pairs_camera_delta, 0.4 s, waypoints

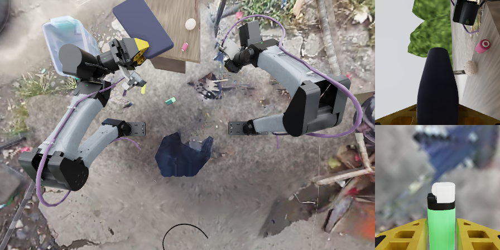R 204 -294 678, -16 -25 95, 65 -75 -8, 19. L -124 -233 428, 94 -33 -6, 1 -13 99, 16. Camera 725, 0 4 -100

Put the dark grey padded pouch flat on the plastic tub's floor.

R: position x=-101 y=+85 z=-16 rotation rx=+19.6 ry=+1.0 rz=-23.9 grip=-19 | L: position x=-95 y=-90 z=-16 rotation rx=-30.2 ry=+8.3 rz=-27.9 grip=-16
